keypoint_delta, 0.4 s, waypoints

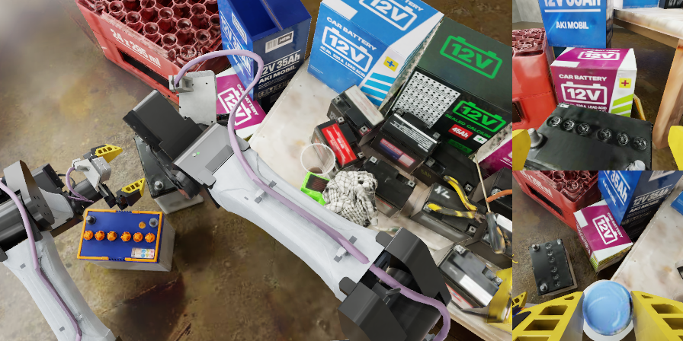R -79 631 316, 1 73 68, 99 -8 7, 30. L -298 923 354, 77 13 63, 63 0 -77, 94. Camera 892, 0 94 35, 100 0 0

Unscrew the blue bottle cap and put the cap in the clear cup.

R446499533503466530482475523 L503504499502493494507497498
